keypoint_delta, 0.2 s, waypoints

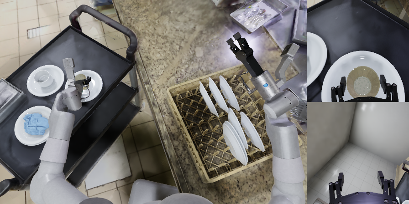R 262 503 450, -57 -35 74, 11 86 49, 70. L -383 907 544, -19 64 74, 97 0 25, 70. Camera 1026, 0 91 42, 100 0 0

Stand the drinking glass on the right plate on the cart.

R500500500499496498500504502 L500479497505499500496499498
